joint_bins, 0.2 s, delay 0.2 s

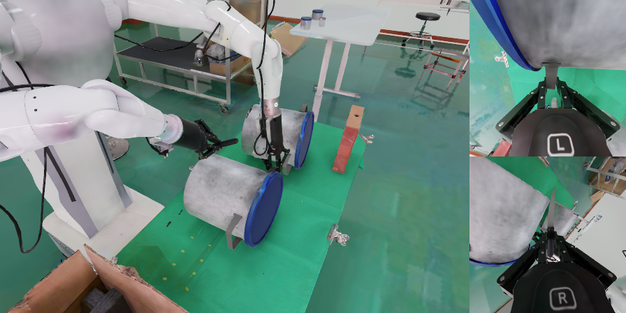R joints 98 -64 -76 79 -74 -56 -80, 394 130 315, 2 74 -67, -52 58 63, 17. L joints -102 67 92 -32 88 65 -11, 535 280 148, 18 -4 -98, -98 -7 -18, 23. Camera 817 -427 841, -42 65 -64, 84 54 0

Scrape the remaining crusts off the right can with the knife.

128 128 128 128 128 128 128 0 128 128 128 128 128 128 128 0
